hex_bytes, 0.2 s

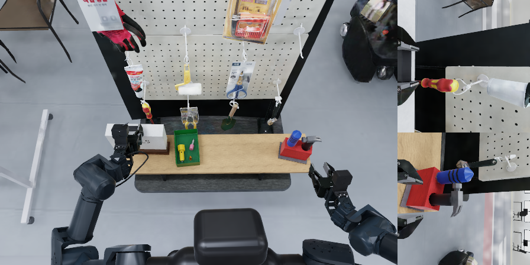R 431 1013 352, -4 42 91, 100 -1 5, 46. L -274 962 498, 1 43 90, 100 1 -2, 44. Camera 1322, -2 90 44, 100 2 0

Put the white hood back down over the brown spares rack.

8008008008008008009207B480781F7FE7F7800FFF
